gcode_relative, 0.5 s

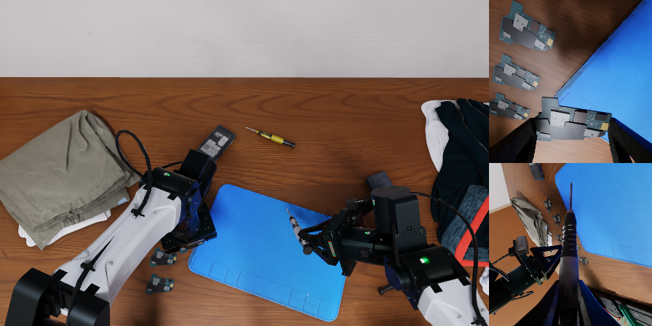R 232 -78 165, 30 75 -59, -57 -35 -74, 15. L 248 151 87, -1 1 -100, 36 -93 -1, 58. Camera 23 35 837, 48 1 -88, 1 -100 0

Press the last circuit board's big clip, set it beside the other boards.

T1 G91 G1 X28.7 Y-32.2 Z-12.7 A-8.2 B-11.0 C3.6 S0.0
T2 G91 G1 X-23.7 Y49.0 Z-6.9 A-0.4 B0.2 C-5.0 S47.7
